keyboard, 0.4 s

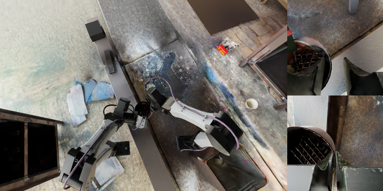R 31 841 204, -38 86 35, 85 17 50, 4. L -14 828 109, 83 56 -6, -18 15 -97, 37. Camera 1271, -1 95 31, 100 1 0

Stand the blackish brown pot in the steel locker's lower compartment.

R> x4 L> d1 f10 x1
